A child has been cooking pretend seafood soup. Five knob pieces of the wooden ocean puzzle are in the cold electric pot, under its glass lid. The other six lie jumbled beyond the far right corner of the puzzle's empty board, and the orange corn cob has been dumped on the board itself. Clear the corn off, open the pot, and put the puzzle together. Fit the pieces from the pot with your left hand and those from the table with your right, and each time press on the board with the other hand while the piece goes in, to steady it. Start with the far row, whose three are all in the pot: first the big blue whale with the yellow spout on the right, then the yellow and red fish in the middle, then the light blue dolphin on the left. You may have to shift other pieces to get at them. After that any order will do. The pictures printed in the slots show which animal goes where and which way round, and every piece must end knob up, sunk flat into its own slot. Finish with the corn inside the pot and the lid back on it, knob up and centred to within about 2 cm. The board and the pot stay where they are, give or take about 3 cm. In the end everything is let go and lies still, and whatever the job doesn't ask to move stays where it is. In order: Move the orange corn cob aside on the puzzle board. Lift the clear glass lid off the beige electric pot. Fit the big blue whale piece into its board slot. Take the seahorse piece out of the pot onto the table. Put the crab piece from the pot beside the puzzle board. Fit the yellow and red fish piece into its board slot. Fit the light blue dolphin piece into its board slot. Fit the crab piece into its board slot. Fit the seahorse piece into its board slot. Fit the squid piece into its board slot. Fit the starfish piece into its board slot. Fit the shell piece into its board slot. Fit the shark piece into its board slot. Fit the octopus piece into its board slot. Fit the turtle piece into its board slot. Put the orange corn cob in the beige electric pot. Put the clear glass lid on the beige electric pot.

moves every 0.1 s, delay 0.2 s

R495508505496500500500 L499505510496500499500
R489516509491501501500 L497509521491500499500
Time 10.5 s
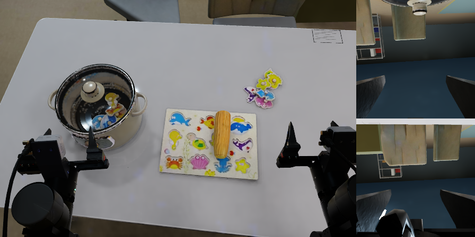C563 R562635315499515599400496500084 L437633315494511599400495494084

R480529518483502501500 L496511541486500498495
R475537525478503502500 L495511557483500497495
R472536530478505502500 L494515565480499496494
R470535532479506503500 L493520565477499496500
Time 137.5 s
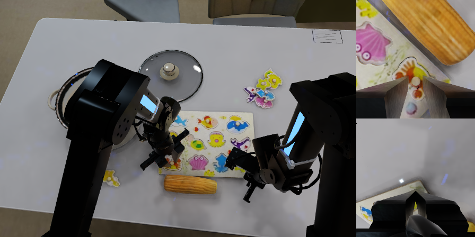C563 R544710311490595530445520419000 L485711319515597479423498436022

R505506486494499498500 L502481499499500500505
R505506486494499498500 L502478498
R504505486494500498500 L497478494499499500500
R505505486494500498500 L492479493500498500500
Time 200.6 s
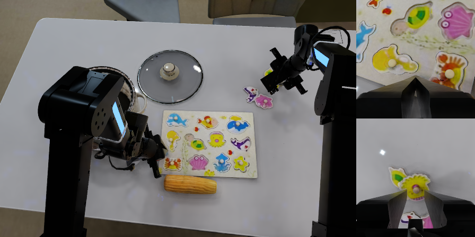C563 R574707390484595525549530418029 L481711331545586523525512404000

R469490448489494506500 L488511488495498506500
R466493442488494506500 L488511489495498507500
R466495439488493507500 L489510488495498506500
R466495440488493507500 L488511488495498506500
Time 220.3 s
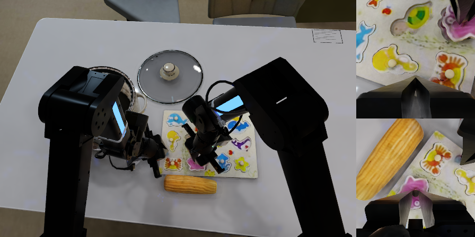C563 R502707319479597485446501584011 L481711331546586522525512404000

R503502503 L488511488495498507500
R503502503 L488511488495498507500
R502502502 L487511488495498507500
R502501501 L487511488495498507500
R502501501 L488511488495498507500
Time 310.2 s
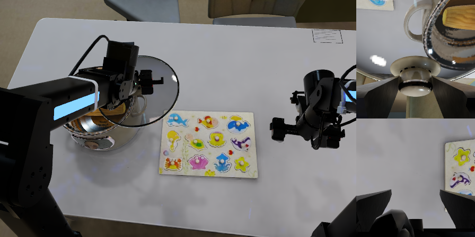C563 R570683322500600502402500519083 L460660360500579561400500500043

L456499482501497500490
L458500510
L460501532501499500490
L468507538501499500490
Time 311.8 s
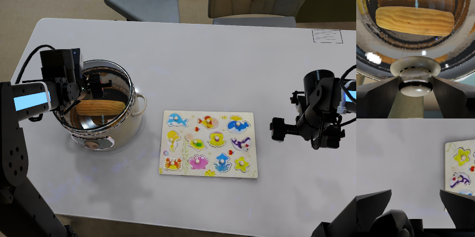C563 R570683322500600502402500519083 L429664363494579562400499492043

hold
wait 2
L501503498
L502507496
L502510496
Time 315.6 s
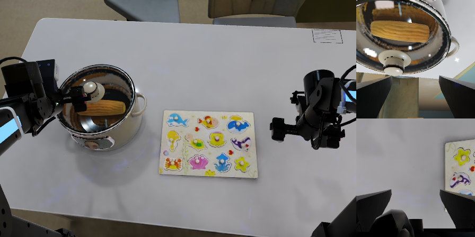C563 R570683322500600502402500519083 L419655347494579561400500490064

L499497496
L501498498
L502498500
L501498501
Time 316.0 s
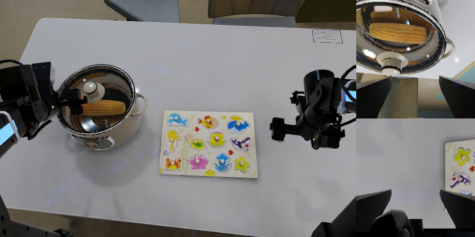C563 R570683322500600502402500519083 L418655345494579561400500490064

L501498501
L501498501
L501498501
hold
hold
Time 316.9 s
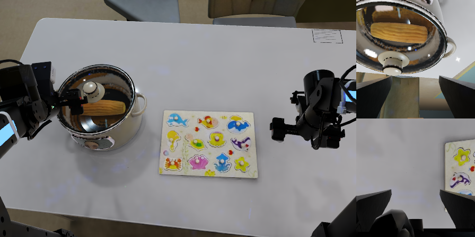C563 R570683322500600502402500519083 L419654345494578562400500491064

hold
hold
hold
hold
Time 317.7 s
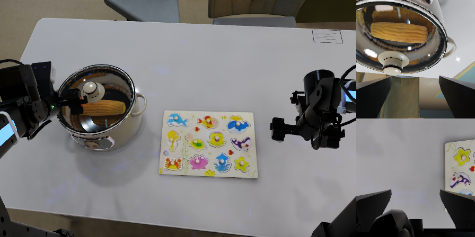C563 R570683322500600502402500519083 L419654345494578562400500491064

done
